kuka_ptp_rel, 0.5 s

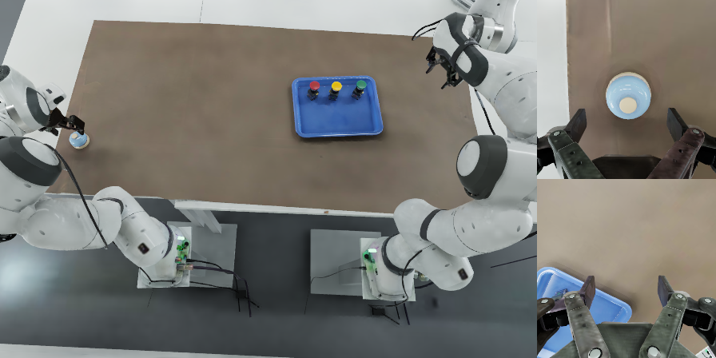R joints -60 3 50 -112 -3 113 46, 559 -505 203, 0 0 -100, -80 -60 0, 71. L joints -48 -15 88 -136 20 135 24, 349 762 61, 0 0 -100, 10 -99 1, 88. Camera -152 28 1127, 33 1 -94, 6 -100 1

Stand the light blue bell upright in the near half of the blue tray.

R: PTP_REL {A1 -0.50, A2 0.00, A3 0.52, A4 0.01, A5 0.02, A6 0.00, A7 0.00}
R: GRIP(71.5)
L: GRIP(88.2)
